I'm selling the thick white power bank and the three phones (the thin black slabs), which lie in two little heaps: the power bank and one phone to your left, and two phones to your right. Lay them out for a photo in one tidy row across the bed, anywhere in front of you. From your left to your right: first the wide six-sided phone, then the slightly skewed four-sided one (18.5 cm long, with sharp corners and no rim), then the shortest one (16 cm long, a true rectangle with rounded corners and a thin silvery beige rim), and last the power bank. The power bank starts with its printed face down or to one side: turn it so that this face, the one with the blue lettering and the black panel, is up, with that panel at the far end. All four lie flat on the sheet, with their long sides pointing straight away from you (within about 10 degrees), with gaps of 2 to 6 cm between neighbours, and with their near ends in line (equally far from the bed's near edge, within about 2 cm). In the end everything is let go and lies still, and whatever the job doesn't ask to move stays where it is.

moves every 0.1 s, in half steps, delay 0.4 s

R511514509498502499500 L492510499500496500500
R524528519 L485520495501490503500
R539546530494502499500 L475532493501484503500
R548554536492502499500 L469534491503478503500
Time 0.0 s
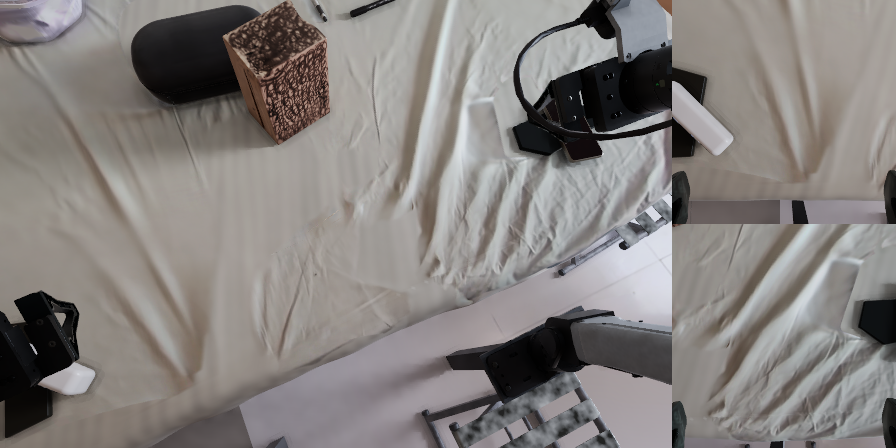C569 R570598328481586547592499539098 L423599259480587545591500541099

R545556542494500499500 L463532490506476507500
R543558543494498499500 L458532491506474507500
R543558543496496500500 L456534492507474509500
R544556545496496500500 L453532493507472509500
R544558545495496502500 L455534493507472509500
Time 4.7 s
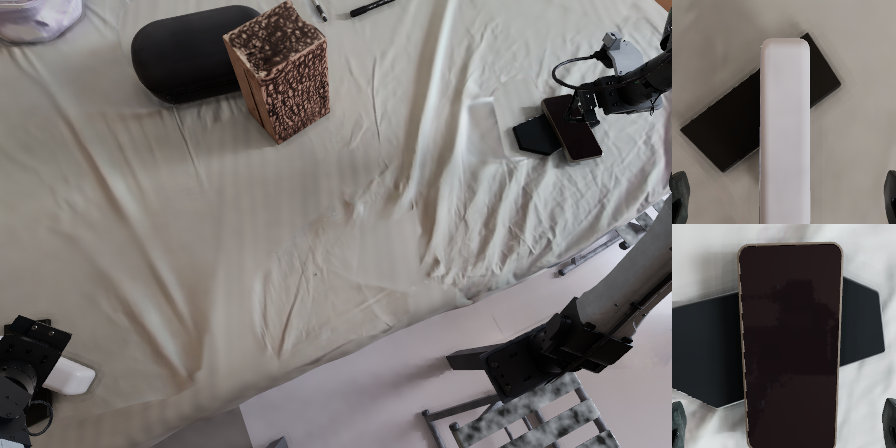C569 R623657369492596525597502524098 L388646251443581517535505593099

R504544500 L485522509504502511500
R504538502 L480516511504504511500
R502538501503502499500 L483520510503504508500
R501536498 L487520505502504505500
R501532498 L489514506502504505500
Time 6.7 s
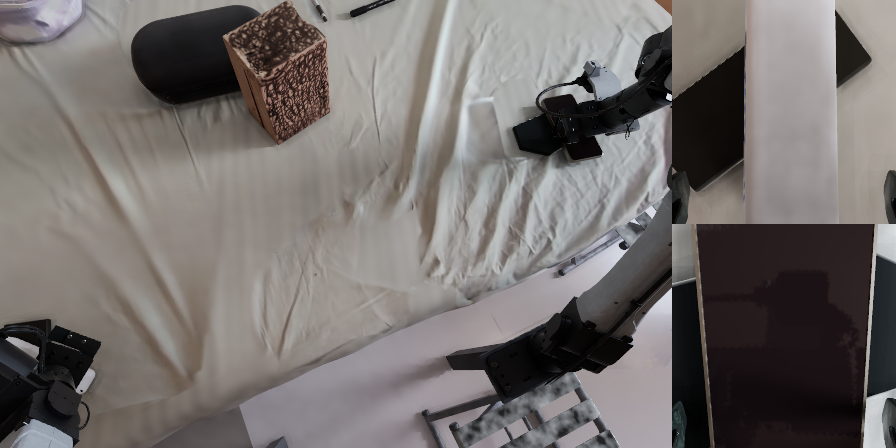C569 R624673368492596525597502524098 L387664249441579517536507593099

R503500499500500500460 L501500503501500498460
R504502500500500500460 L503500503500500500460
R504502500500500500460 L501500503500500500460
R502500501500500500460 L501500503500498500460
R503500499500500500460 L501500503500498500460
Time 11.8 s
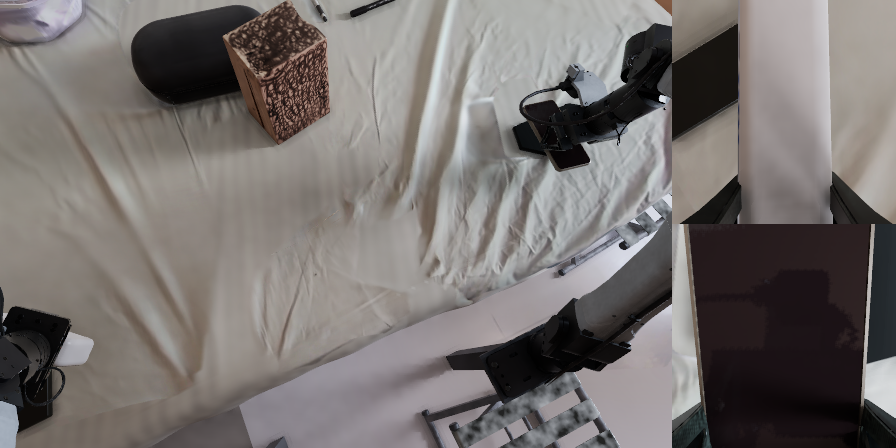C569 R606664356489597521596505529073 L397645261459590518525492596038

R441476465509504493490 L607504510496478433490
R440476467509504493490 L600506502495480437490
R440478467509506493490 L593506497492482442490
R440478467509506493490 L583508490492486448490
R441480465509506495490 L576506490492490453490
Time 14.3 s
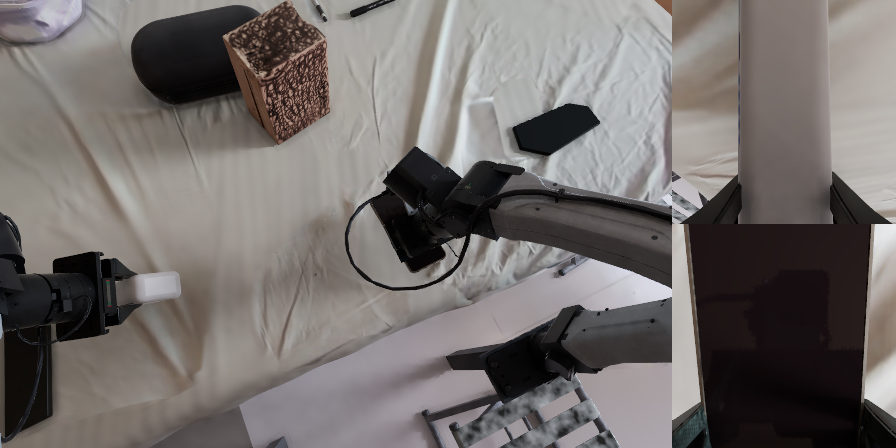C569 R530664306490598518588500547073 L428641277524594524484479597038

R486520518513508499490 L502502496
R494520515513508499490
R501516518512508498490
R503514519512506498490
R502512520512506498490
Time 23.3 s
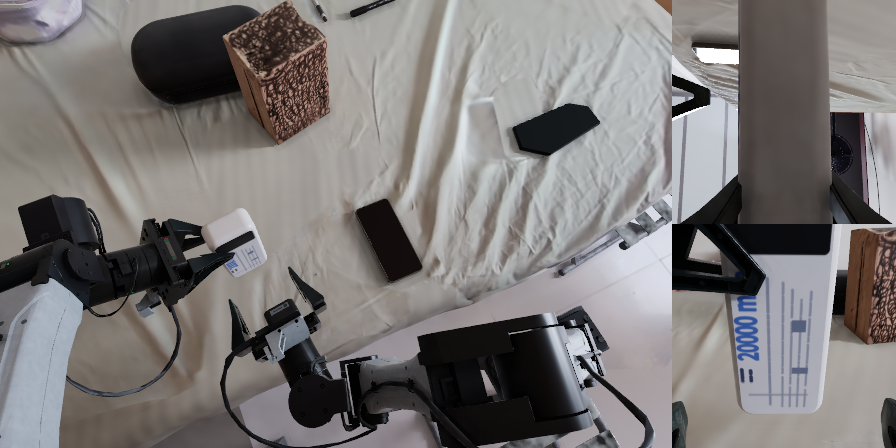C569 R471648283451500587587500549097 L460634294572554544448501585038

R468492519498494505500
R470492519498496504500
R474492515
R476492511
R478490510
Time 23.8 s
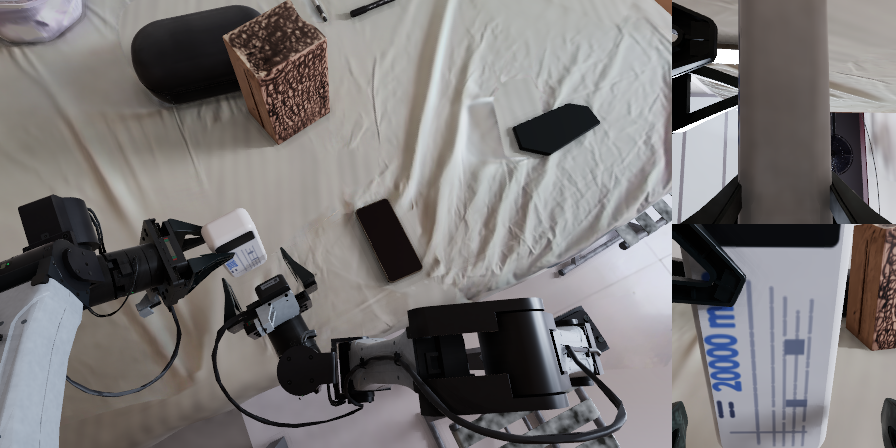C569 R466648290450500587587501550097 L460634294572554544448501585038

R480492511
R479490513
R481490509498498505500
R483490504498498505500
R486490498498498505500
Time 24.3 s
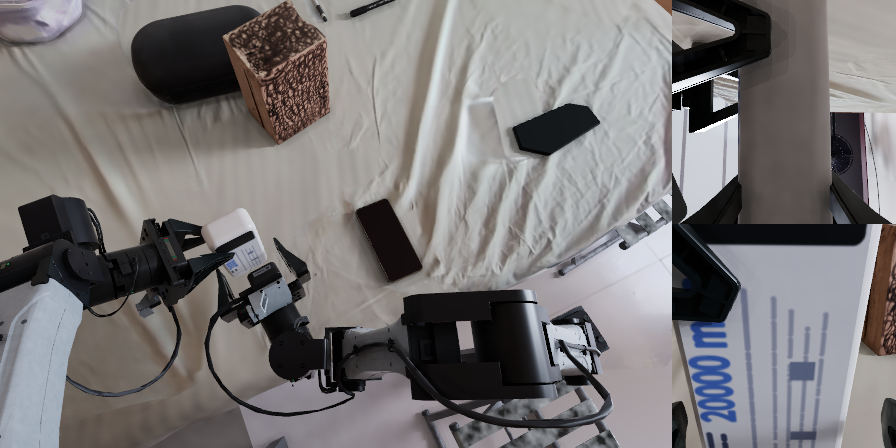C569 R464648294449500586586501551097 L460634294572554544448501585038

R488490497498498505500
R488490497499498506500
R491490496
R495494498
R496494498
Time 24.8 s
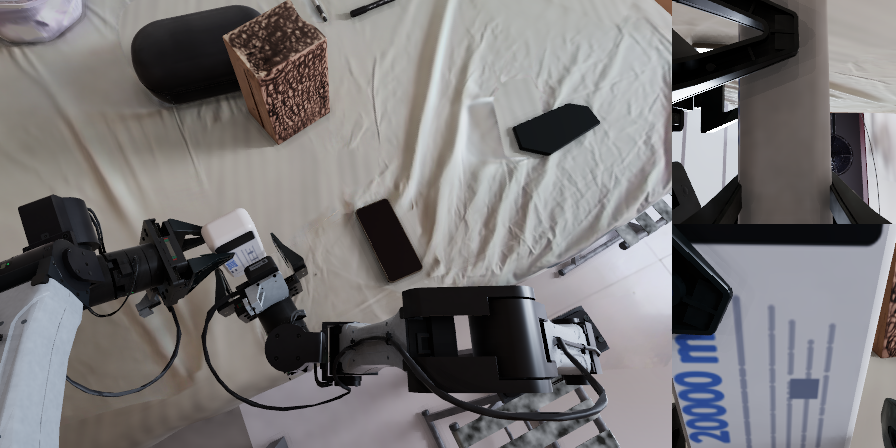C569 R462648295449500586586501551097 L460634294572554544448501585038

R499496497
R499496497
hold
hold
hold
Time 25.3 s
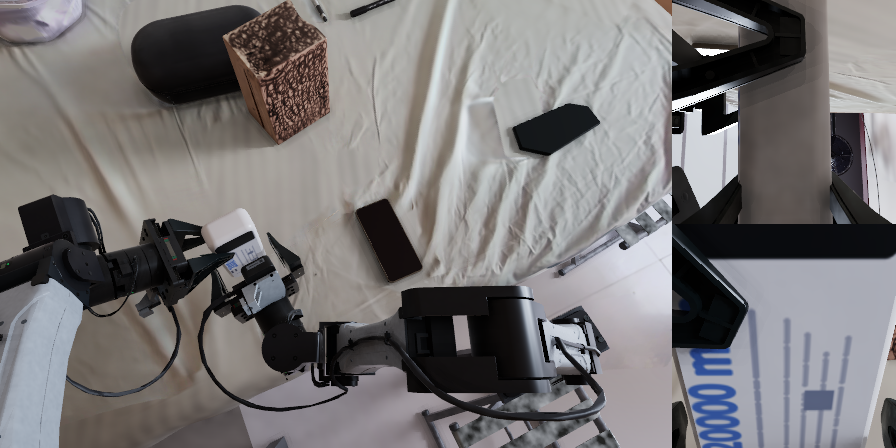C569 R461647295449500586586502551097 L460634294572554544448501585038

hold
hold
R502500501500502500460
R502500501500502500460
R500500500500500500460
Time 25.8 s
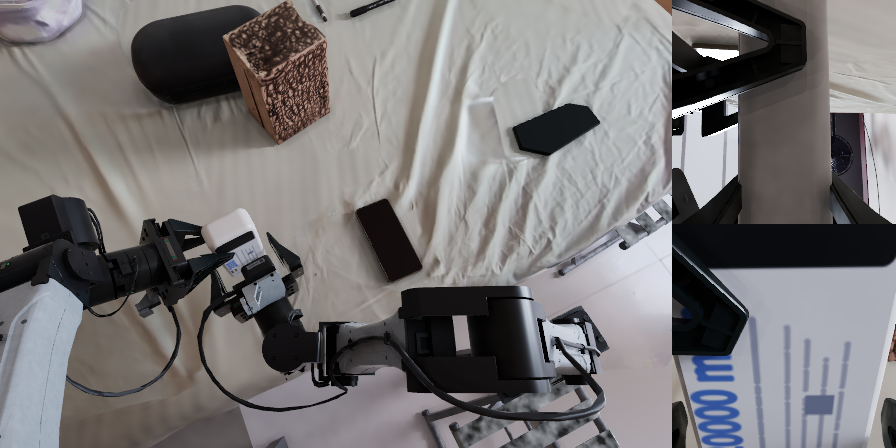C569 R461647295449499586586503551097 L460634294572554544448501585038

R500500500500500500460
R500500500500500500460
R500500500500500500460
hold
hold
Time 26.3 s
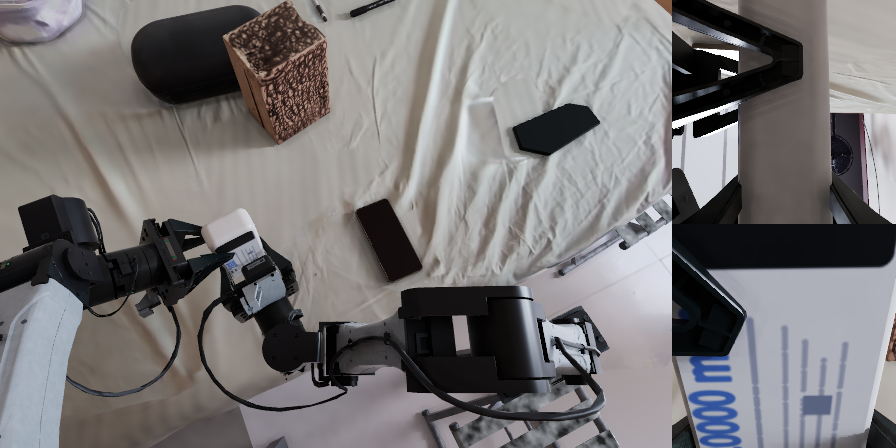C569 R462647295449499586586503551067 L460634294572554544448501585038

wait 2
L500498500500500500525
L500498500500500500525
L499498497500500500523
R500484500 L497508492
R512476507500500511490 L486504483
R524484515499500513490 L472494475494498504500
R541492520494500508490 L452484464496498505500
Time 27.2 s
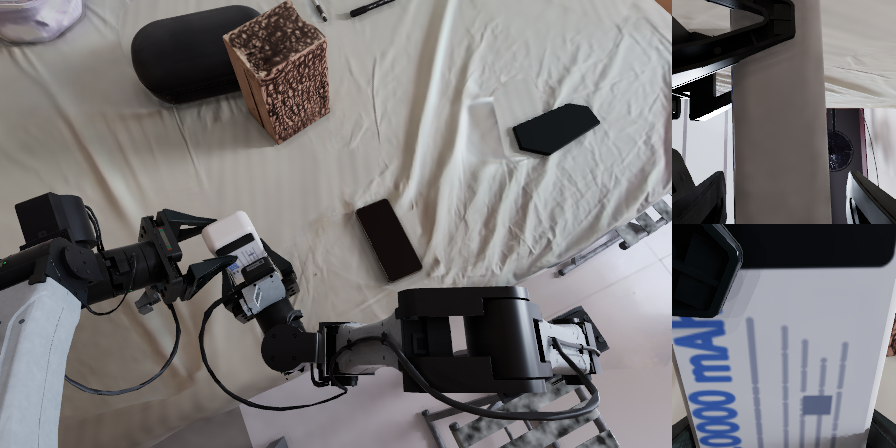C569 R462651295449502586586498551067 L460632295573552545448499585062

R555490528488502508490 L439478454495500507500
R565478531480504506490 L434490445499508513500
R567462527473506506490 L435504439500514520500
R565458522468506503490 L441530439502520529500
R568470519464506497490 L444544438506524537500
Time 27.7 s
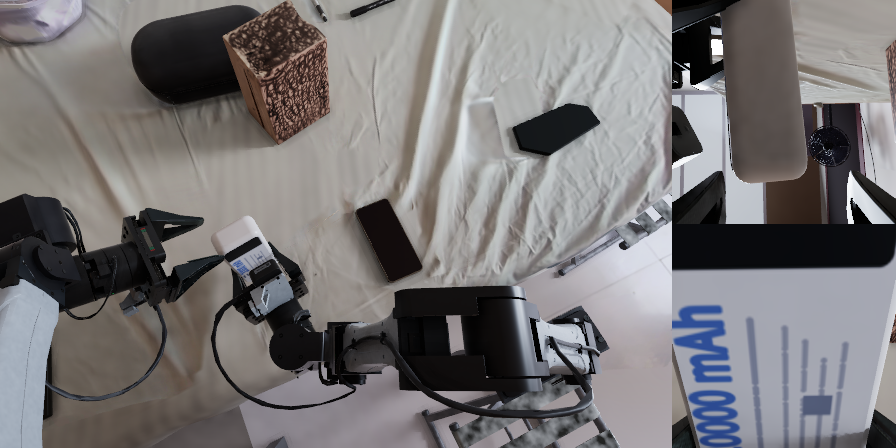C569 R467657296448507585585495553067 L453627293571552548446495584062

R574490519463504490490 L446552444509526543500
R583508521462506483490 L443556447512528547500
R585514520461506479490 L441558450511528549500
R587514516461506479490 L441560450511530550500
R588512514463506480490 L441560450509530550500
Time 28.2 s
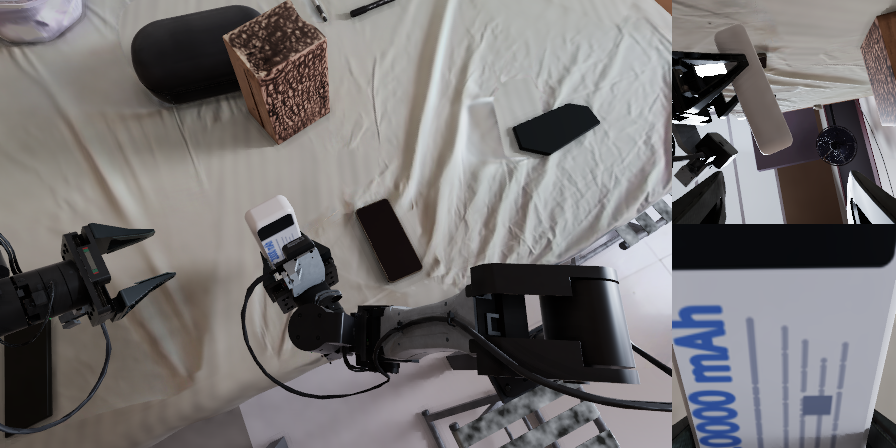C569 R479652300449524583586503551067 L440625286565557550454476586062

R589510515463506480490 L438562451507532549500
R590510513464506478490 L437564450506532551500
R590508513464506478490 L434566452505534553500
R589508511464504478490 L432564451504534552500
R589508511465504476490 L432566451502534551500
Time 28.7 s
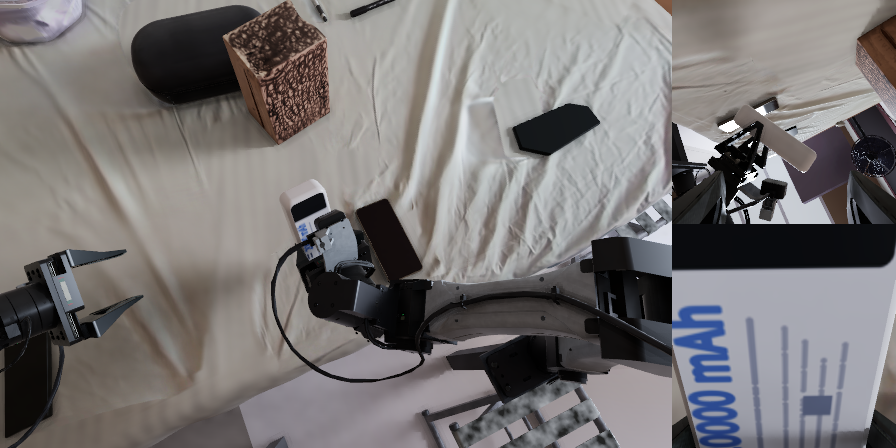C569 R494654304455550575587504549067 L429629280555566552476453585062

R588506508467504477490 L432568451500536550500
R586502507466502479490 L432566451499538552500
R581496509468500479490 L431566448497538551500
R577488509467500481490 L431566448495538550500
R572484510469498480490 L429568447492540549500
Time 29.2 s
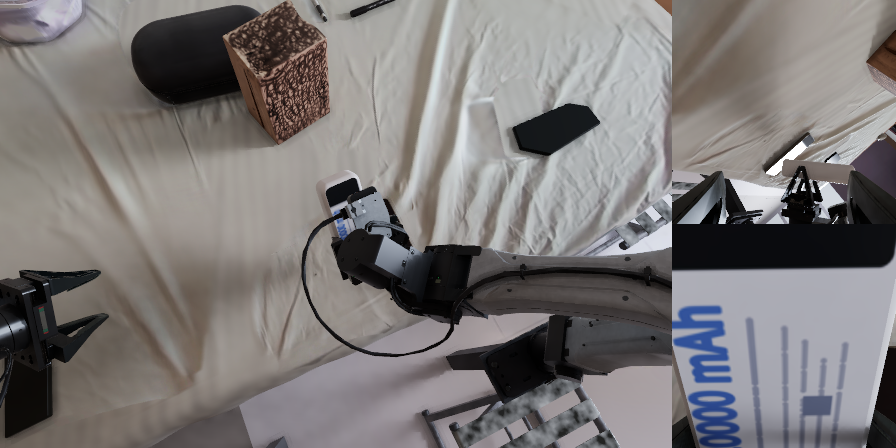C569 R510657307466572561589503546067 L416634274542575551506441581062

R570482509469496482490 L429568447490540548500
R571484507467494481490 L429568447487542549500
R576488505468494479490 L427562448487542549500
R575488502466494479490 L425560448487542549500
R576492500464492478490 L422560449486544548500
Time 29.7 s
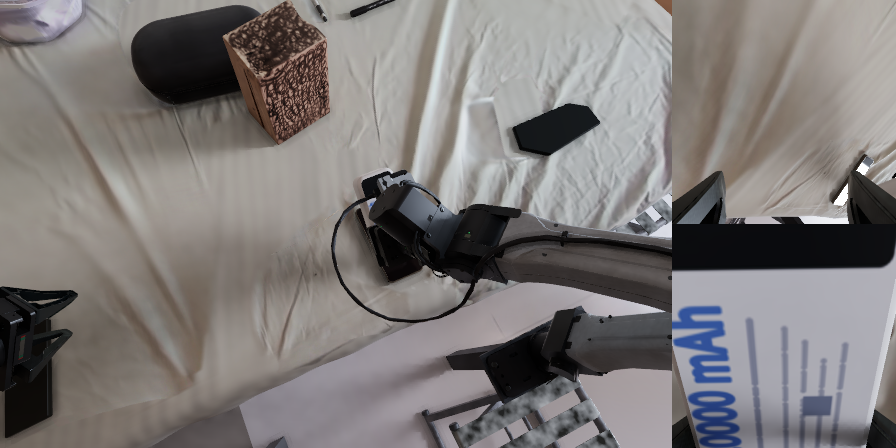C569 R525660310479588542591502542067 L404641268530582548538443573062

R580498498462492477490 L420558448483544549500
R583504495461492474490 L418556449479544548500
R579518489460492476490 L418552449479544548500
R571526487464490478490 L417548451478544545500
R549520482472490484490 L436542457480534535500
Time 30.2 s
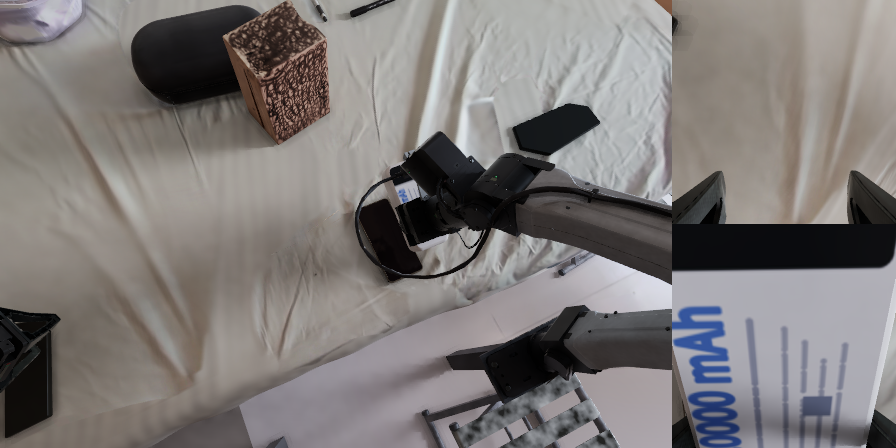C569 R540659315490597522592501539067 L391649261516589542570460559062

R533522479479490489490 L443538460480530531500
R521522483485492494490 L449536462479526528500
R517526486487494494490 L451534461480524526500
R520528485488496493490 L455534463481520522500
R520528480490498493490 L459532465480516520500
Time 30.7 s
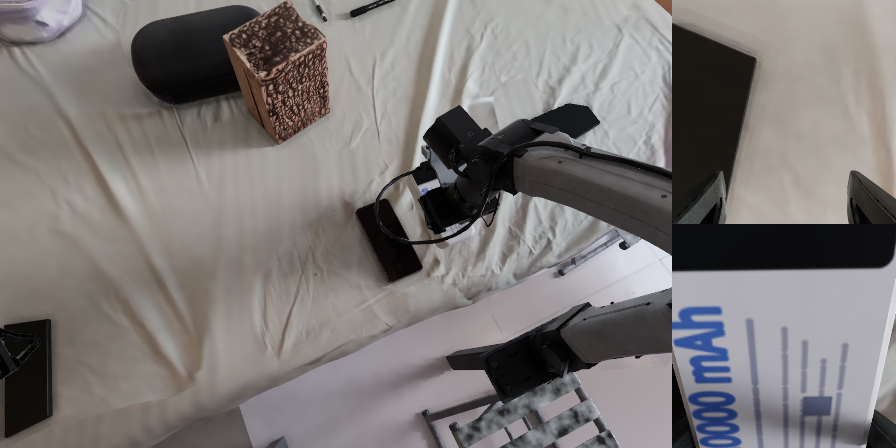C569 R549664316499600508591498540067 L381653256506593536586477545062

R521526477490498493490 L463530469482514516500
R521524477490498493490 L467528470482512516500
R519524478490498493490 L469528471483510514500
R519524478490498493490 L470528469483510514500
R519522478490498493490 L472528468484508512500
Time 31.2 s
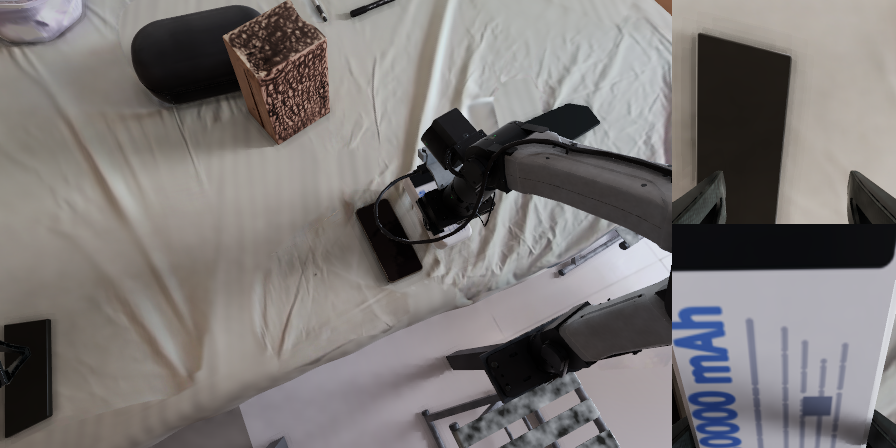C569 R549668317498600507591499542067 L375656253500595532593488534062

R519516478490498493490 L476526470485506509500
R519510478488498493490 L481524474486502507500
R521508477488498493490 L484524476487500505500
R521506477488498493490 L488522477487500505500
R521506477488500493490 L488522477488500503500
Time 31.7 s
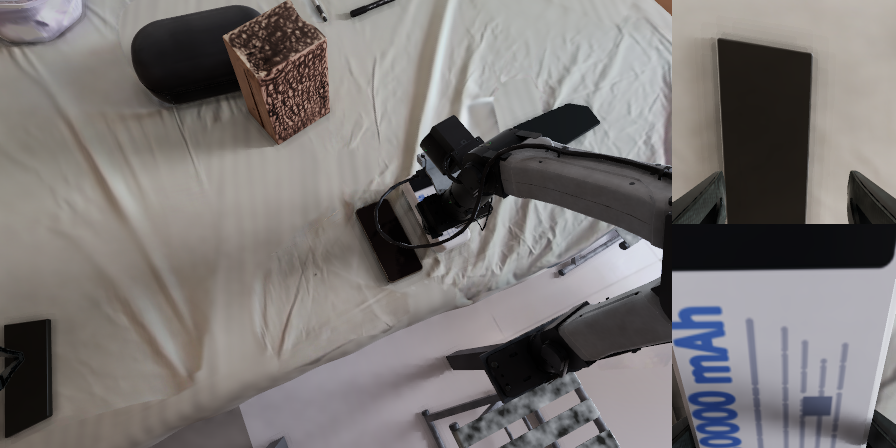C569 R549671317498600507591499542067 L372657252496595530596495529062

R519504478490500493490 L490522478488498503500
R516504479492500494490 L492520479488498502500
R512504483493500495490 L496516485493498501500
R507502490 L500510491
L502508495
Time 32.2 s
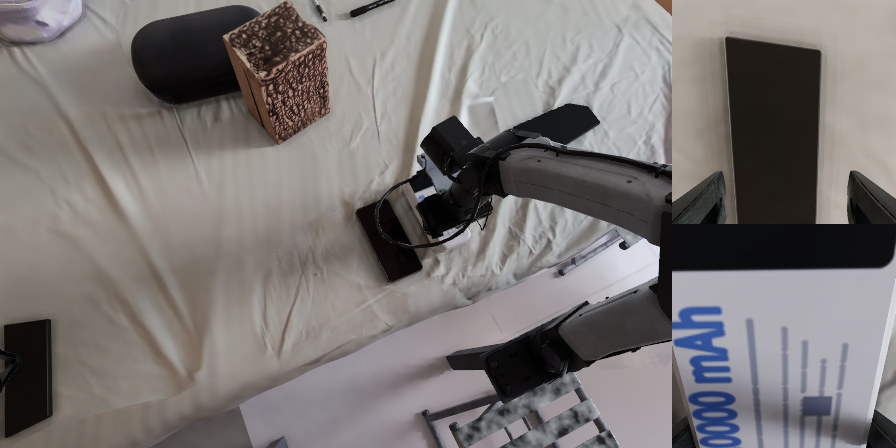C569 R550672316499600505591499542067 L370658250495596527596497528062

L505506498
L507504499
L504502500
L504502500
hold
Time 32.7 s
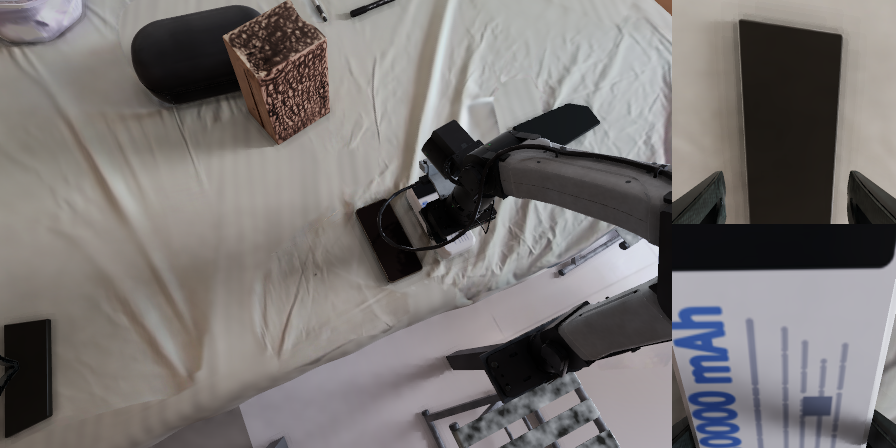C569 R552672314501600502591498542067 L370659249493597525596499529062

hold
hold
hold
R499498502500500500531 L501512503500502500536
R499498502500500500531 L501526503500502500536
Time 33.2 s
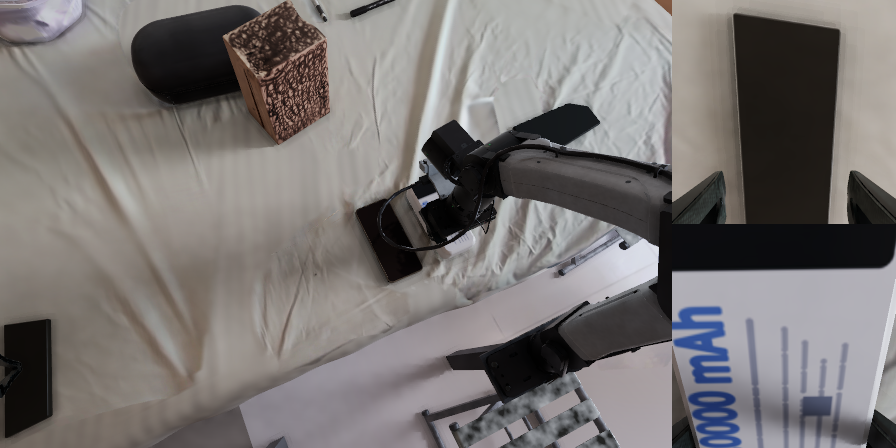C569 R552672314501600502591498542067 L370660249494597524596499529062

R499468502500500500527 L499536502502502501518
R499438502 L497538503
R500440500 L494524504
R508430501500504500500 L491516507
R519428495497506497500 L492514508
R523428497495508496500 L495518507
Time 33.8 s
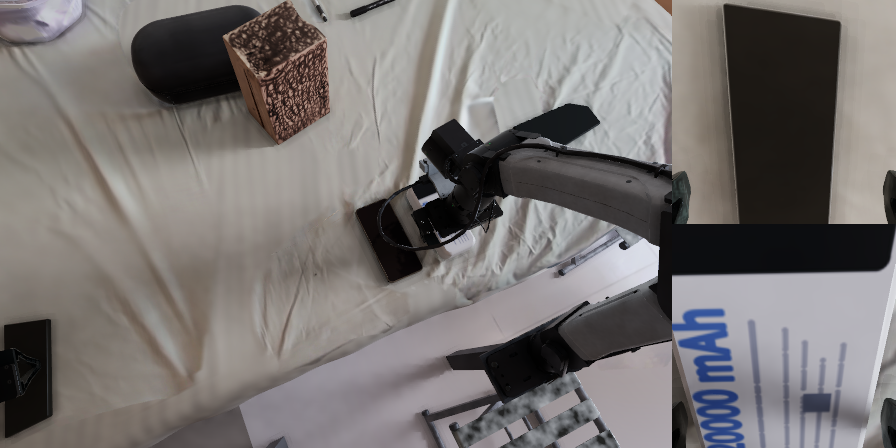C569 R551670315501600502591498542097 L371665248495597524596498528098

R539440515500520496500 L498524504
R558460527500532496500 L498528505
R573484538501542494500 L498530505
R576494546503544493500 L498530505
R572500551505544493500 L498530505
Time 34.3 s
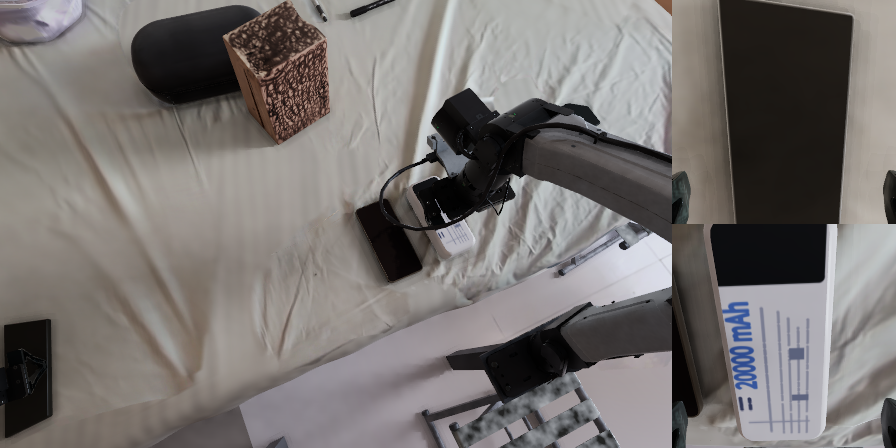C569 R553655319499600506593499537097 L370669248494597524596499528098

R569506556507544494500 L495528507
R567510562507544494500 L495520507
R565510566509546495500 L495510507
R564508569509546495500 L495504507
R566506568511546494500 L498500505
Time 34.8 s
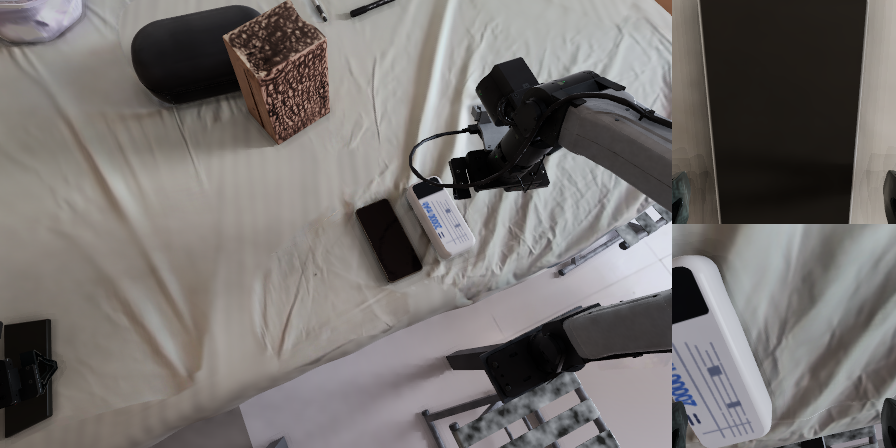C569 R568654328504600507600496508097 L371674248494597524596499528098

R566508568511546494500 L498502505
R567508566511546494500 L500502504
R569508567509548495500 L500502504
R571508568509548495500
R571510568509548495500
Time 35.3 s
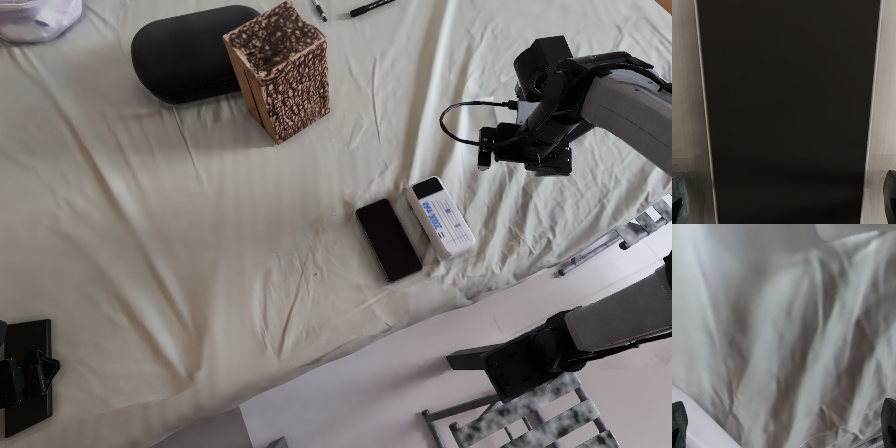C569 R580655339508599510598494481097 L370675248494597524596499528098

R570510565509548493500
R569512563509548493500
R570510563509550493500
R573512562509550495500
R572512560509548495500
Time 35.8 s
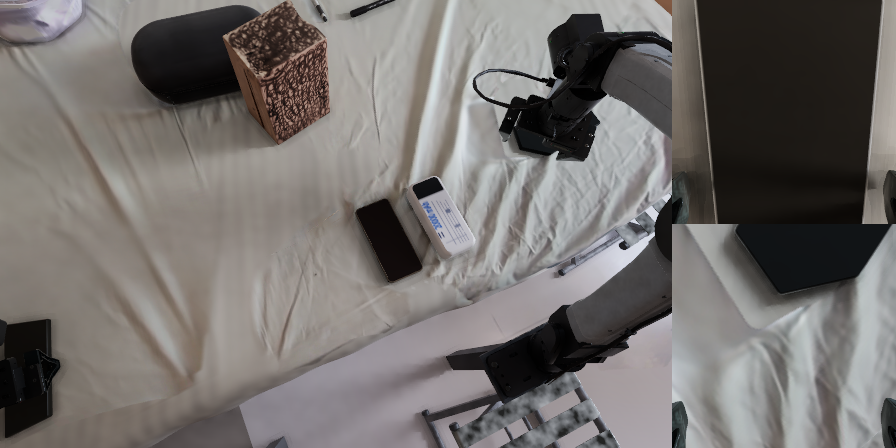C569 R595656353513598513587495450097 L370675249494597525596499528098

R552510540504536495500
R545510533502532495500
R538510528502530495500
R541512527500528496500
R540514519498526495500
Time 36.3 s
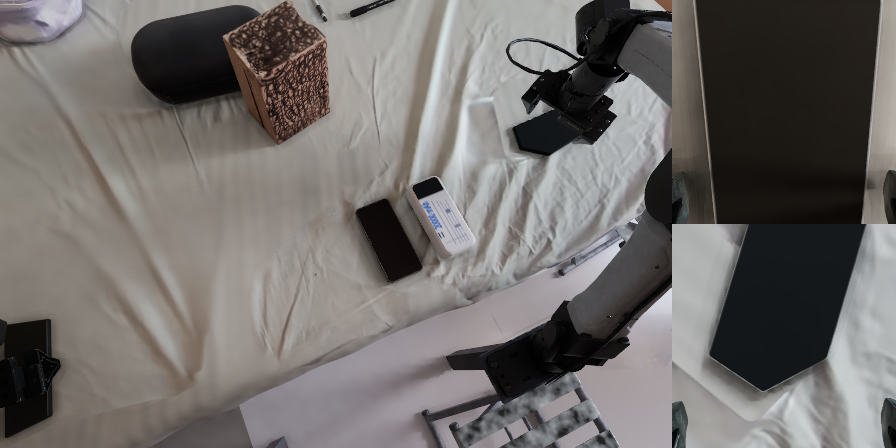C569 R606657364518597515571498429097 L370675249494597525596499528098

R535514515497522497500
R528514510497518497500
R525512507497516497500
R525514507497514497500
R525514507497514497500
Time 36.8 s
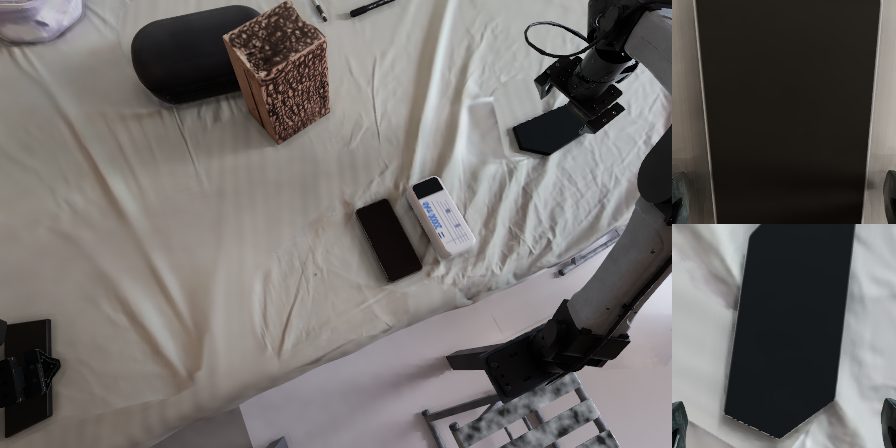C569 R612657371521597515559500419097 L370675249494597525596499528098

R525514509498514495500
R522514505496512494500
R516514503495510496500
R513512499495506496500
R512512497495506496500
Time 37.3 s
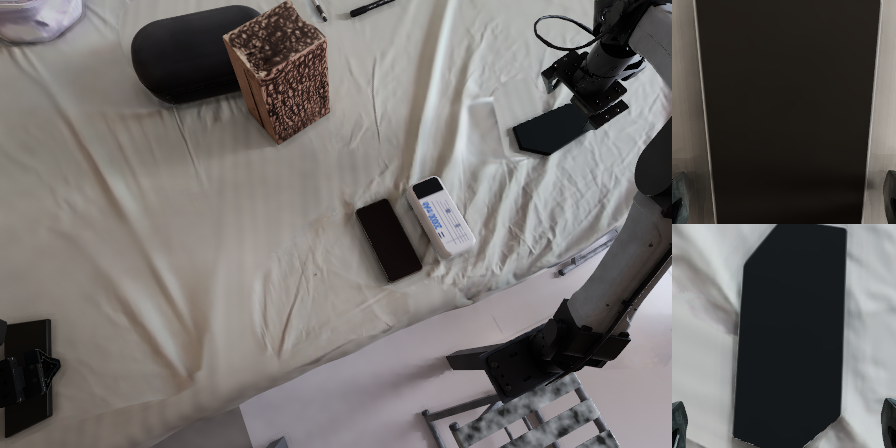C569 R615657373522597515554501416097 L370675249494597525596499528098

R513512495495504496500
R512512497495504496500
R510512498
R507508499
R503502499
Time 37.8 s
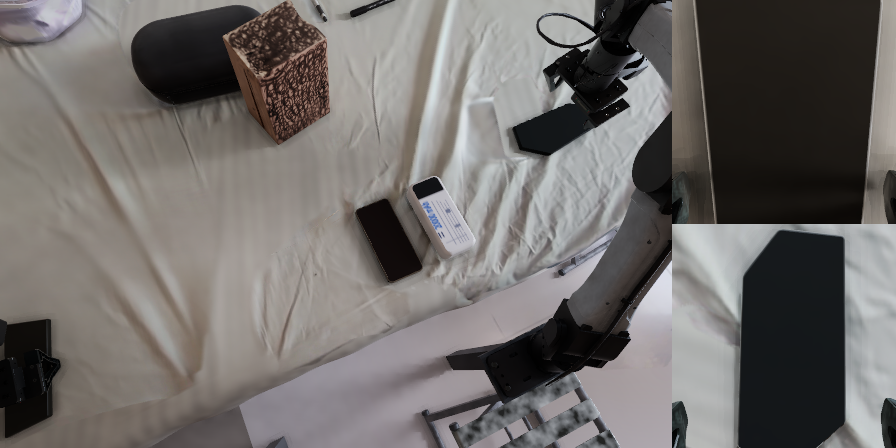C569 R616658374523596514551500414097 L370675249494597525596499528098

hold
hold
hold
hold
R500510500 L500500500500500500460
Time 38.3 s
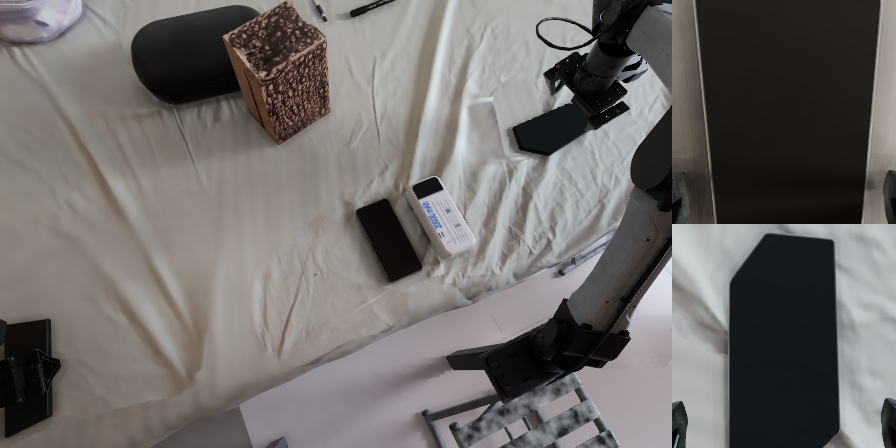C569 R617659373525596512550498413097 L370675249494597525596499528098

R500520500 L502500501500500500460
R499532502 L502500501500500500460
R498546499 L500500500500500500460
R497558497 L501500498500500500460
R499562497 L500500500500500500460
R498556499 L500478500
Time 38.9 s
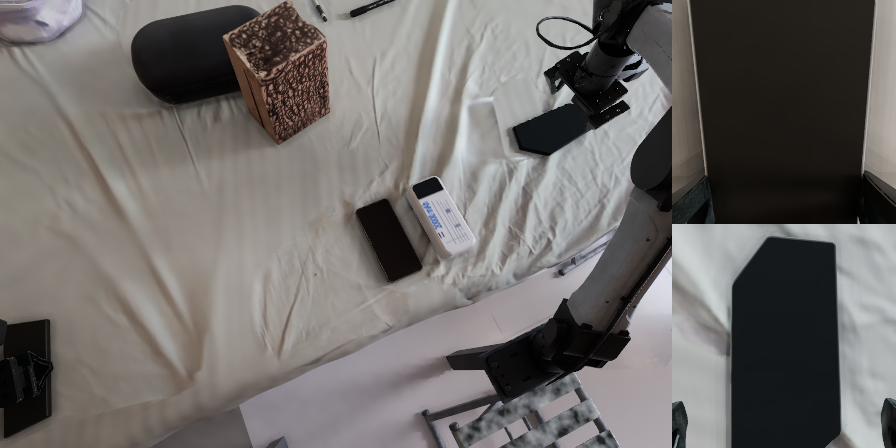C569 R617660374525596513550498413097 L370675249494597525596499528072

R499548502 L500462500
R499538502 L498448499
R497528501 L496448500
R498526499 L492444503502500505490
R498526495 L489440504503500508490
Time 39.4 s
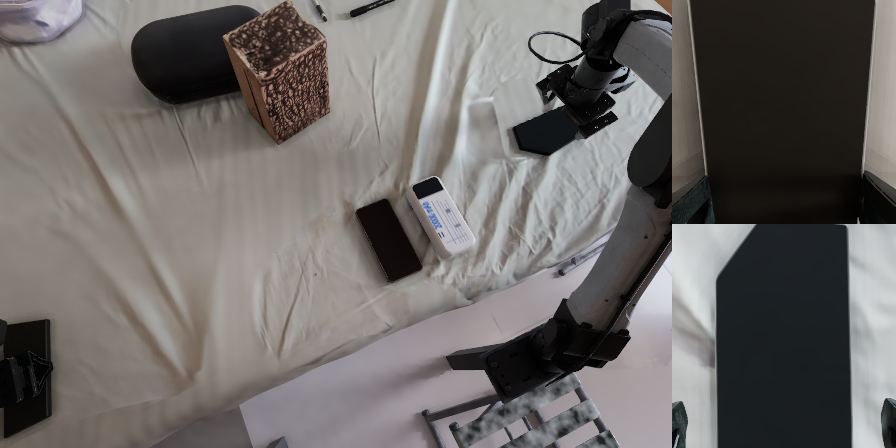C569 R617668373525596511550497413097 L371675249495597525596498528072

R498526495 L487434505502500510490
R497526492 L484432506504500511490
R497524492 L484430506504500511490
R497524492 L485430504503500512490
R497524492 L487432505504500511490
